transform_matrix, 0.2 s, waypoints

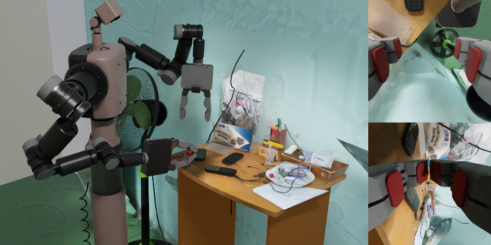R 390 23 73, 68 71 -17, 14 10 98, 10. L 370 280 136, -4 1 -100, -100 4 4, 106. Camera 530 -1713 842, -10 93 -34, 99 11 0
right matrix: -0.719 0.140 0.681 0.390 0.695 0.104 0.712 0.023 0.029 0.985 -0.172 0.073; gripper: 0.010
left matrix: -0.036 -0.999 -0.040 0.370 -0.999 0.036 0.014 0.280 -0.013 0.041 -0.999 0.136; gripper: 0.106

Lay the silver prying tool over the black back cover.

right matrix: -0.764 0.172 0.622 0.436 0.645 0.176 0.743 0.034 0.018 0.969 -0.246 0.108
left matrix: -0.037 -0.998 -0.042 0.370 -0.999 0.036 0.014 0.280 -0.013 0.042 -0.999 0.136
